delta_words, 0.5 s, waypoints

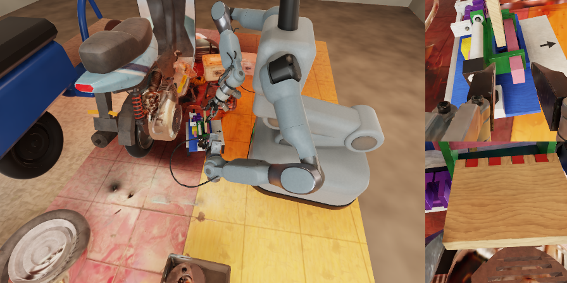R -46 861 919, -56 82 -12, 9 -9 -99, 98. L -16 867 758, -10 41 91, 98 18 3, 28. Camera 1126, 0 76 65, 100 0 0

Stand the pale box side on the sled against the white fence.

R left 5 down 8 away 1 tipnear 1 close 41 L tipaway 0 open 1
